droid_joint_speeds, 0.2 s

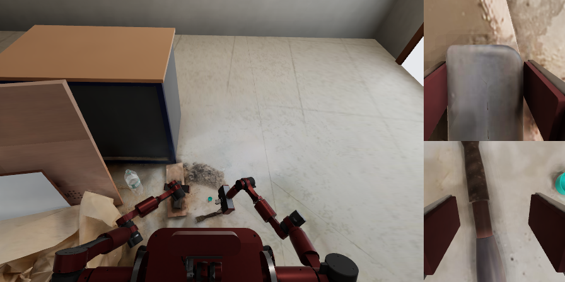R joints 144 -88 -138 -42 60 79 -74, 483 -80 76, -7 38 -92, 99 16 0, 51. L joints -118 -96 145 -52 -5 59 -47, 617 180 40, 34 -5 -94, -10 -100 2, 49. Camera -80 -3 1425, 64 -2 -77, -1 -100 2

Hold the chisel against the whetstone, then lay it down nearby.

[0.01, -0.05, -0.14, 0.22, 0.02, -0.03, -0.44, 0.44, 0.00, 0.00, 0.00, 0.00, 0.00, 0.00, 0.00, 0.94]
